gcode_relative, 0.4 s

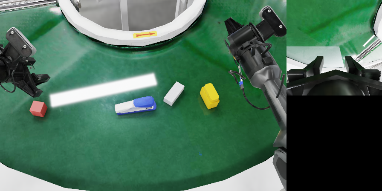R 495 -321 199, 49 -41 -77, 83 48 28, 46. L 476 248 194, 49 -39 -78, 77 60 19, 48. Camera 35 6 829, 47 -4 -88, -9 -100 0

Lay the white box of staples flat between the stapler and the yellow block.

M2
